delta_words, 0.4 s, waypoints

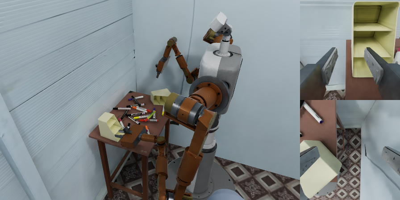R 78 791 1532, -26 96 8, 37 2 93, 84. L -189 879 924, -88 23 41, 43 0 90, 35. Camera 971, 0 56 83, 100 0 0

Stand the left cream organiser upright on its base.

R tipaway 0 L left 61 down 17 away 33 tipaway 0 close 2
